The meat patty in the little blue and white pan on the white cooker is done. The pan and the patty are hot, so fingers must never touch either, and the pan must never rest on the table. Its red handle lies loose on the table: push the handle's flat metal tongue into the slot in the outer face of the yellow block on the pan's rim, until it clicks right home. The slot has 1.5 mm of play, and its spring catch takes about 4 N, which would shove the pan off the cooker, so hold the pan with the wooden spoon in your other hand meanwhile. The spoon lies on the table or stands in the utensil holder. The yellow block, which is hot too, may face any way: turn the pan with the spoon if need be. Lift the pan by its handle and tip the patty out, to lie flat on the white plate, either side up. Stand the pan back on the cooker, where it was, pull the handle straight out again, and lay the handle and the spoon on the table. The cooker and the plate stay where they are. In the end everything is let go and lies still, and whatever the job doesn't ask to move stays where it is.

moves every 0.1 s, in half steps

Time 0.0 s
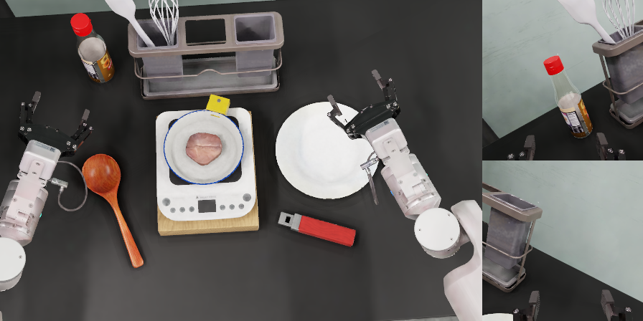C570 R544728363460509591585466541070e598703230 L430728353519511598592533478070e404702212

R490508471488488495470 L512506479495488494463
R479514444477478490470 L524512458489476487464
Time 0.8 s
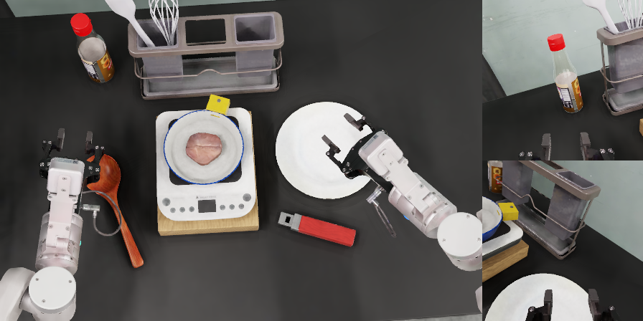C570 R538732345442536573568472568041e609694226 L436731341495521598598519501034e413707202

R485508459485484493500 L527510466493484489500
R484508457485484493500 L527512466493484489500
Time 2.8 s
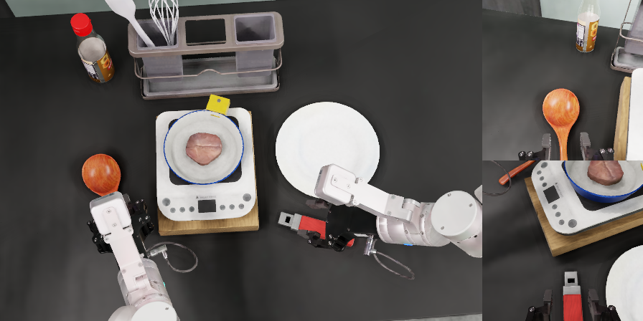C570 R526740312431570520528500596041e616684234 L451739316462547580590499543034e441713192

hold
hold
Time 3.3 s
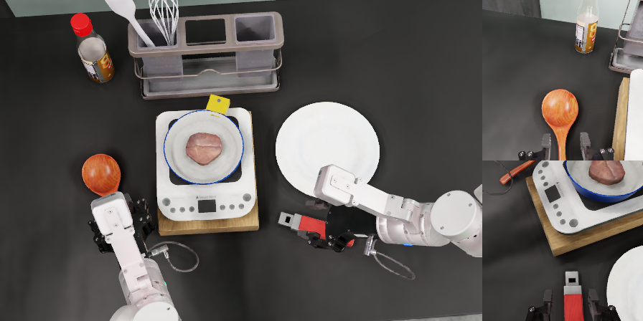C570 R527740312431570520527500596041e616684234 L451739317462546580590498543034e440713192

R515544507500496500500 L494544500
R512554505 L492554497498498502500
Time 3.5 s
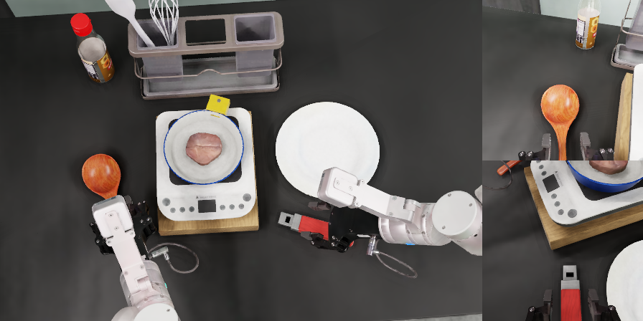C570 R528744313431570519526499597041e615685234 L451742317462546580590498543034e440713192

R504550502 L492552497
R498540498 L498540500e485500511
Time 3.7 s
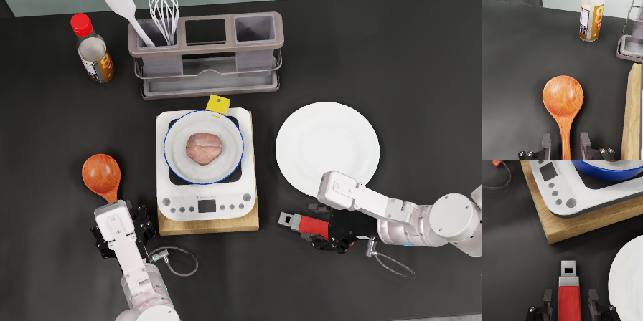C570 R529749313431570519526499597041e614686235 L450748316461546580590499544034e440713192

R500534498 L500530500e483500511
R500520498 L500518502
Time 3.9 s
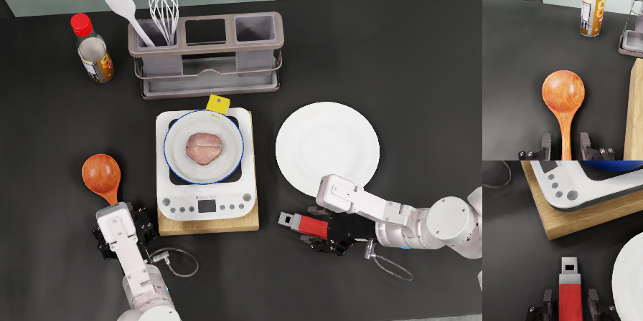C570 R529752313431570519526500597041e613687235 L450751316461546580590499544034e438714194

R500512500 L500512500
R498504500500500500460 L500504500500500500465
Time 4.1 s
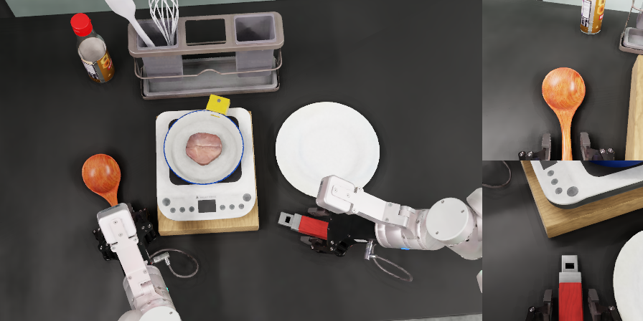C570 R529754313431570519526500597035e613688235 L450752316461546580590499544028e438714194

R498502500500500500460 L500502500500500500465
R498500500500500500472 L500500500500500500477
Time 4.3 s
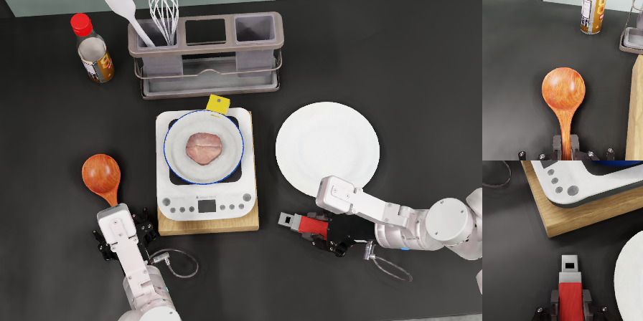C570 R529754313431570518526500597026e613688235 L449752316461546580590499544011e438714194

R498500500500500500475 L500500500500500500490
R498500500500500500475 L502500500500500500490
R498500500500500500475 L500500500500500500490
R500490500 L502470502
